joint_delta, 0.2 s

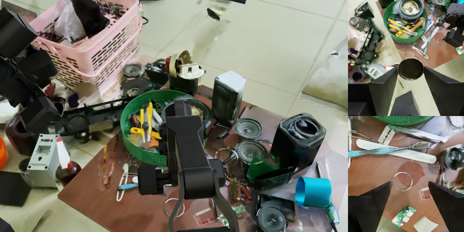R joints 36 115 88 -56 0 -2, 327 -69 56, 10 8 -99, 62 -78 0, 66. L joints -24 69 78 -71 0 0, 247 199 249, 44 -21 -87, -42 -91 0, 43. Camera -63 -294 769, 59 37 -72, 53 -85 0

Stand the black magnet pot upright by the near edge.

R492505527475498490501 L500500500500500500494
